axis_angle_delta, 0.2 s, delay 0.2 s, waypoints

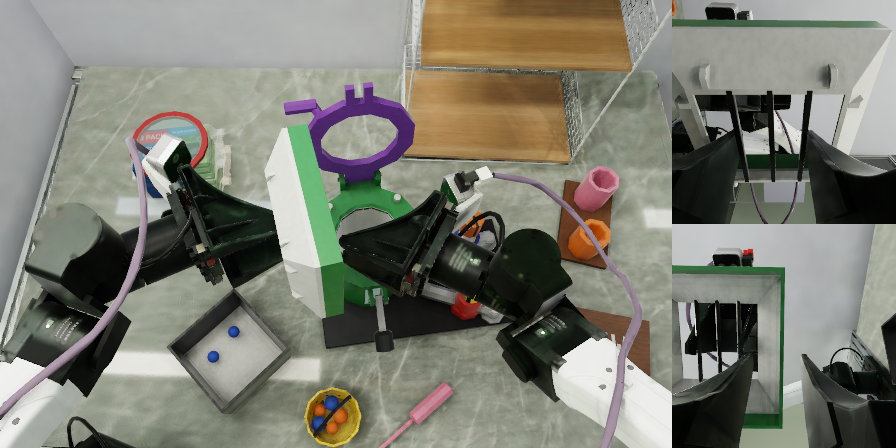R 257 4 280, 45 89 -1, 1 -1 -100, 39. L 240 79 350, 47 -88 -1, 1 0 100, 50. Camera 6 -4 869, 43 5 -90, 5 -100 -3

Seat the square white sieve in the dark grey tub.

right position: 0.1 1.2 0.2; rotation: 0.88 0.10 0.46 1.1; gripper: 4.0
left position: 0.0 0.0 -0.1; rotation: 0.01 0.50 0.86 0.2; gripper: 0.8
